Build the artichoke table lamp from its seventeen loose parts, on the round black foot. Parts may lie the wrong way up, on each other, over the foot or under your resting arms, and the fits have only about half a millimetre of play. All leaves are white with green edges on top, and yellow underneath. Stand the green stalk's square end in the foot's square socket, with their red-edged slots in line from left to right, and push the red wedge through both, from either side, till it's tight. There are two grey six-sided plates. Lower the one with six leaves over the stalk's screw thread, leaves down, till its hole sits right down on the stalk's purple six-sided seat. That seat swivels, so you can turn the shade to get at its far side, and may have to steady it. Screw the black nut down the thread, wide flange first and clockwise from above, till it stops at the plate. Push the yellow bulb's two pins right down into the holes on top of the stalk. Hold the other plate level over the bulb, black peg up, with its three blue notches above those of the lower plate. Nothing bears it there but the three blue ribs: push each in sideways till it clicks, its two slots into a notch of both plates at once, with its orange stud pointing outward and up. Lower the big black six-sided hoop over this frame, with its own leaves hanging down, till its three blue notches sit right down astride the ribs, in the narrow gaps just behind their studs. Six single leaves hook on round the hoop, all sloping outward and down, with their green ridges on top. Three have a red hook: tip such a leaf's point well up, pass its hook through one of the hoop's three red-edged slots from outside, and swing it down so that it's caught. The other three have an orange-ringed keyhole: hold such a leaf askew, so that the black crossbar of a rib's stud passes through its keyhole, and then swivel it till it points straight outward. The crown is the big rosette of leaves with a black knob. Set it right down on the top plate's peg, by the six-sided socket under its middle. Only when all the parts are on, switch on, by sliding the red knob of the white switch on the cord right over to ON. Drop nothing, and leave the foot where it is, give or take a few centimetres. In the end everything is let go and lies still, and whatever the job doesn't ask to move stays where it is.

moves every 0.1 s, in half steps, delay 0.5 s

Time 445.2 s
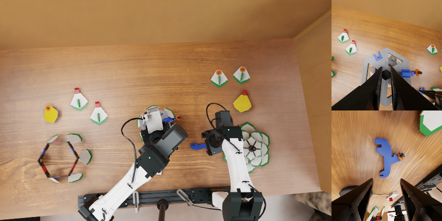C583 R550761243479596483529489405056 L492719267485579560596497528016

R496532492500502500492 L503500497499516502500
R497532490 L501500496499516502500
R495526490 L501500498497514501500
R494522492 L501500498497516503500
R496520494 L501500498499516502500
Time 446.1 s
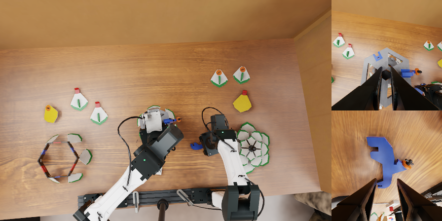C583 R548772241480597484529490405042 L492719267492578562598496518016

L501500496499534504500
L503500497499538504500
L504502495499540504500
L505502493499542504500
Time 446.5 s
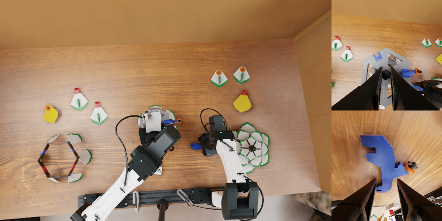C583 R548775240480597484529490405042 L493719267497578562599496510016

L506502494498544506500
L506502494498544506500
L506502494498546506500
L506502494501548504500
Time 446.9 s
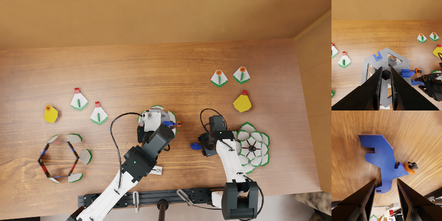C583 R548775240480597483529490405042 L493719267508578562600496493016

L505502491501548504500
L505502491501548504500
L507502492501550504500
L507502492501550504500
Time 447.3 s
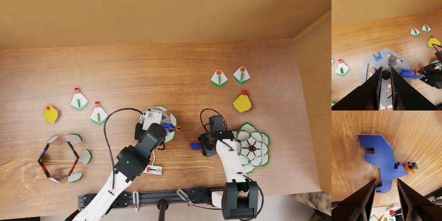C583 R548775240480596483529490405042 L493719267518578560597496476016

L508502490501550504500
L508502490501550504500
L507502492501550503500
L507502492501550503500
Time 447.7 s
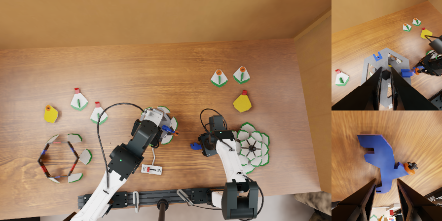C583 R548775240480596483529490405042 L493719267530578554590496456016

L508502494501548503500
L509500499501548503500
L508502501499546502500
L509502503499546502500
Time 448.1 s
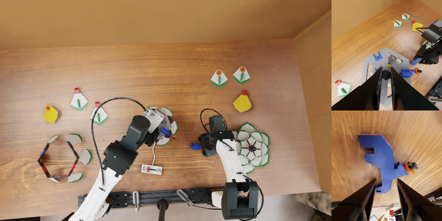C583 R548775240480596483529490405042 L493719266542578547577496437016

L509500503502546501500
L509500503502544501500
L508500503503544499500
L508500503501542498500
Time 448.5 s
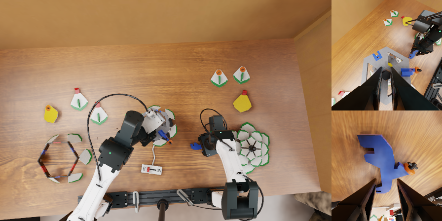C583 R548775240480596483529490405042 L493719265551578536559498420016

L508500503501540498500
L509500503501540498500
L509500503501538498500
L509500505501536496500
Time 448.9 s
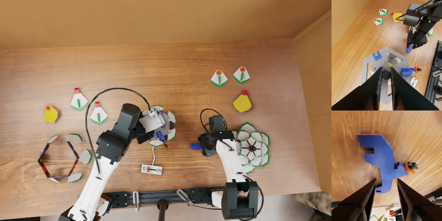C583 R548775240480596483529490405042 L493719265557579524541498409016

L509502505501534496500
L509500503501532496500
L509502503499530496500
L507502505499528496500
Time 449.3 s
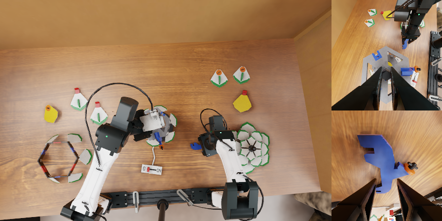C583 R548775240480596483529490405042 L493719264559580513523498403016

L509502505499520496500
L509500505499512496500
L509502505498508495500
L509502505498504495500
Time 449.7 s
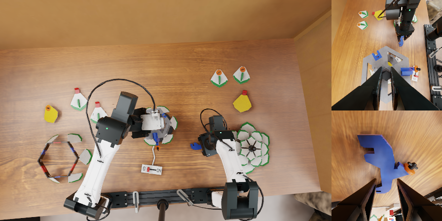C583 R548775240480596483529490405042 L493719264560580504508499400016

L508502507497504497500
L507502505495502496500
L508502507497502497500
L508502507497502497500
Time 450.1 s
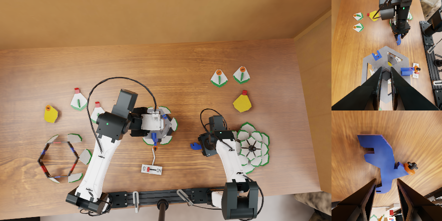C583 R548775240480596483529490405042 L493719264561580500501500400016

L507502505495502496500
L507502505495502496500
L508502507497502497500
L508502507
L508502507497502497500
L508502507495502496500
L508502507495502496500
L507502505
L507502505
L507502505
L507502505
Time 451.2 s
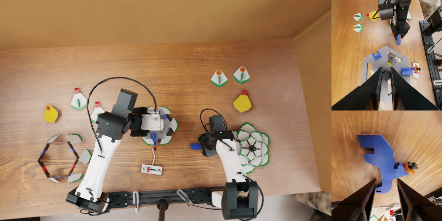C583 R548775240480596483529490405042 L493719264561580500500499400016

L507502505
L507502505
L506502502
L504502501
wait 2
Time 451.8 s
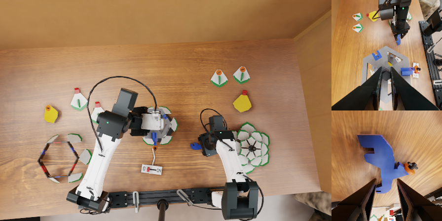C583 R548775240480596483529490405042 L493719265561579499500499400016

R500500500501500498460
R500500500501500498460
R500500500500500500483
R498500499500500500482
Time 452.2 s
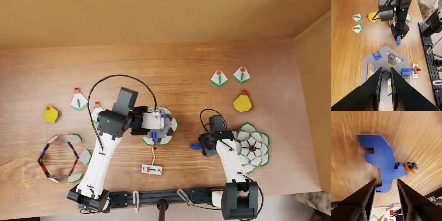C583 R548775240480596483529490405042 L494719265562579498500498400016

R498500499500500500482
hold
hold
hold
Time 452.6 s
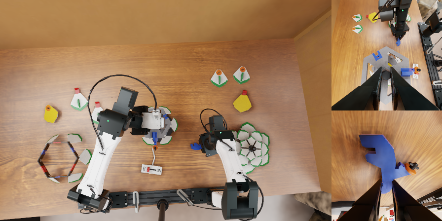C583 R548776240480596483529490405019 L494719265562578498499498400016

hold
R498488499
R497476497
R493442508510492497490
R490410518521486495490
R482392551548470489490
R480394565567456483490
R476408562571446478490
R480418559572442474490
R483428554570442469490
R489438545569442467490
